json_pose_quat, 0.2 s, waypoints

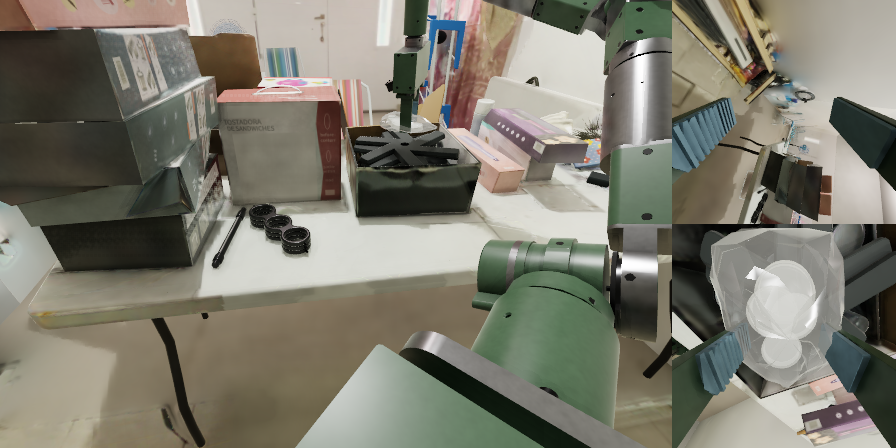R 441 -715 187, -3 -6 -100, 29 -96 5, 63. L 336 476 264, 94 1 -35, 35 2 94, 86. Base. Head -52 34. Camera 112 -43 402, 52 -64 -56, -78 -63 -1
{"right": {"position": [0.441, -0.715, 0.187], "rotation": [0.030, 0.989, 0.144, -0.017], "gripper": 0.063}, "left": {"position": [0.336, 0.476, 0.264], "rotation": [0.406, 0.572, 0.589, 0.402], "gripper": 0.086}, "base": [0.000, 0.000, 0.000], "head": [-0.899, 0.601]}

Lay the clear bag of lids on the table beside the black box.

{"right": {"position": [0.410, -0.612, 0.187], "rotation": [0.018, 0.999, 0.045, -0.014], "gripper": 0.023}, "left": {"position": [0.337, 0.478, 0.264], "rotation": [0.407, 0.572, 0.587, 0.403]}, "head": [-0.898, 0.600]}
